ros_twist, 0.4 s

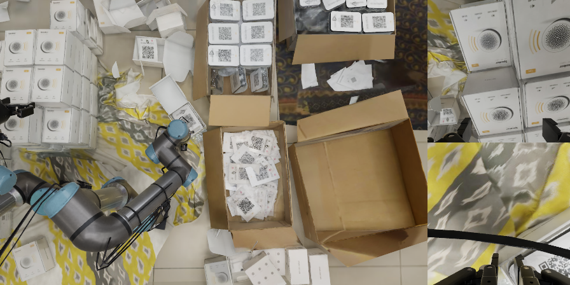R 386 -311 86, 0 0 -100, 98 21 0, 23. L 375 263 441, 49 1 -87, 1 100 2, 88. Camera 250 -476 1529, 10 2 -100, 18 -98 0

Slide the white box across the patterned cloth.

right_twist: {linear: {x: -0.001, y: 0.011, z: 0.001}, angular: {x: 0.00, y: 0.00, z: -0.09}}
right_gripper: {position: 0.023}
left_twist: {linear: {x: 0.000, y: 0.000, z: 0.000}, angular: {x: 0.00, y: 0.00, z: 0.00}}
left_gripper: {position: 0.088}
